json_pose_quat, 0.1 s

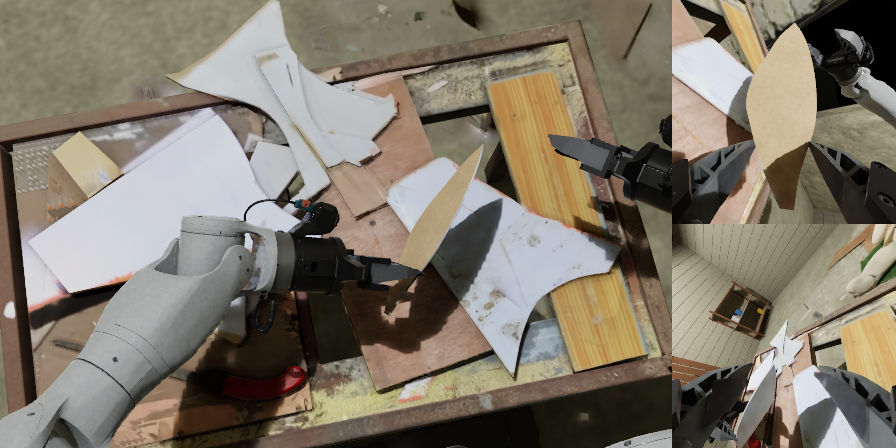R 404 -346 214, 67 65 -36, 12 -58 -81, 78. L 301 -116 144, -16 -91 -37, -37 -29 88, 63. Camera 98 13 1205, 26 -5 -97, -19 -98 0
{"right": {"position": [0.404, -0.346, 0.214], "rotation": [0.446, -0.818, 0.114, -0.345], "gripper": 0.078}, "left": {"position": [0.301, -0.116, 0.144], "rotation": [0.558, 0.803, -0.204, 0.039], "gripper": 0.063}}

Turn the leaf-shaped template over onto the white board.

{"right": {"position": [0.431, -0.356, 0.227], "rotation": [0.344, -0.870, 0.032, -0.351], "gripper": 0.079}, "left": {"position": [0.301, -0.139, 0.135], "rotation": [0.478, 0.815, -0.321, 0.074], "gripper": 0.050}}
